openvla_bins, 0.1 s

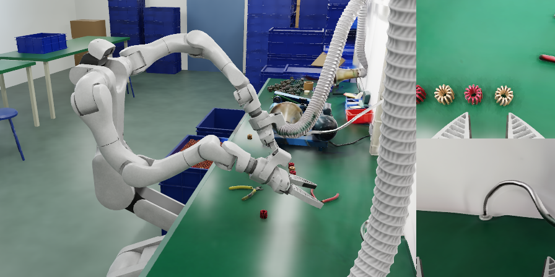R 370 195 1424, 91 42 9, -8 36 -93, 119. L 324 96 1826, 49 83 25, -10 34 -93, 36. Base. Camera 805, 0 -94 -34

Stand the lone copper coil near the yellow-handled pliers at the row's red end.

128 128 128 128 128 128 252 125 122 128 127 128 127 78 128 128 128
